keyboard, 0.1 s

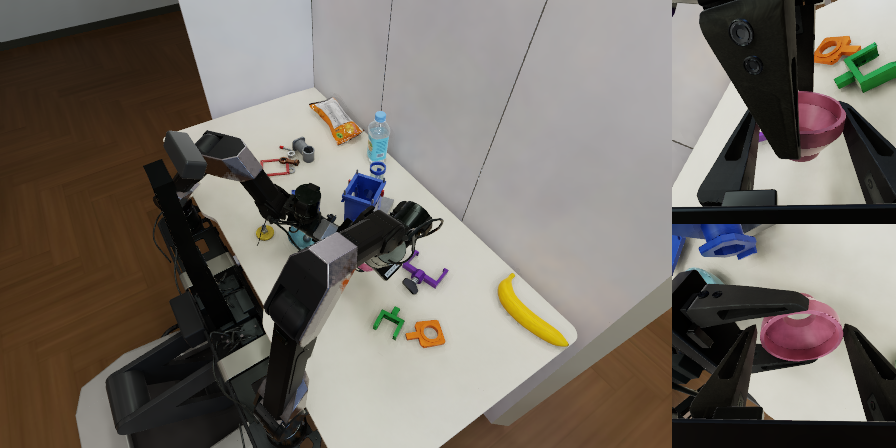R 72 726 503, -12 86 49, 70 43 -58, 70. L 67 731 508, 84 17 -52, -52 51 -68, 59. Camera 831, 0 77 64, 100 0 0

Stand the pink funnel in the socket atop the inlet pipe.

L> f2 x40
